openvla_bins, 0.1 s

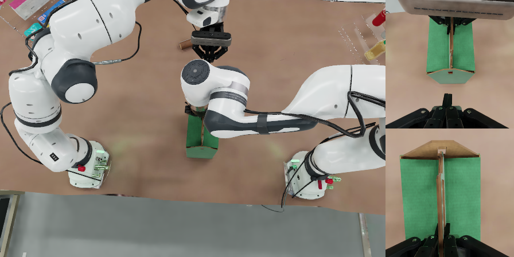R 43 -45 884, 11 26 96, 99 5 -12, 7. L 59 -241 857, -3 64 76, -100 -7 1, 0. Camera 1114, 1 -26 -96

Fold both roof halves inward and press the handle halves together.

129 127 127 130 120 130 67 128 128 128 128 128 128 1
